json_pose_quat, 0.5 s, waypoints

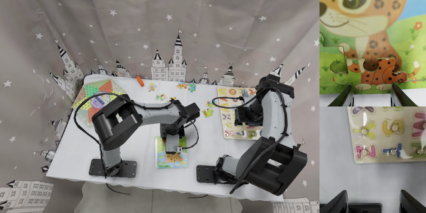R 190 -306 135, 0 0 -100, 0 -100 0, 54. L 155 -11 20, -3 6 -100, -10 99 6, 38. Camera -120 20 827, 47 3 -88, 6 -100 0
{"right": {"position": [0.190, -0.306, 0.135], "rotation": [0.001, 1.000, 0.002, 0.000], "gripper": 0.054}, "left": {"position": [0.155, -0.011, 0.020], "rotation": [0.014, 0.053, -0.998, -0.029], "gripper": 0.038}}

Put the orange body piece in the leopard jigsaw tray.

{"right": {"gripper": 0.055}, "left": {"position": [0.157, -0.015, 0.032], "rotation": [0.005, 0.049, -0.999, -0.007], "gripper": 0.034}}
